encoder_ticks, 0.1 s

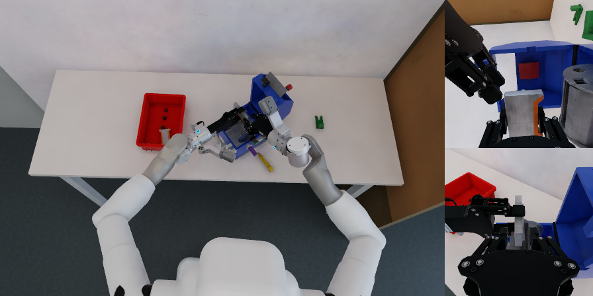R joints 50 31 -45 -96 59 50 -10, 591 -36 249, 69 52 -50, 60 -80 0, 29. L joints -55 28 70 -60 34 -22 16, 628 -5 216, 60 -80 0, 0 0 -100, 41. Camera 30 42 1267, 40 1 -92, 5 -100 1
2616,2401,1532,959,2719,2617,1938,29,1421,2365,2841,1363,2434,1798,2233,41

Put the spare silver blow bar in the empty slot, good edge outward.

2637,2379,1506,1013,2696,2592,1968,28,1421,2365,2841,1363,2434,1798,2233,0
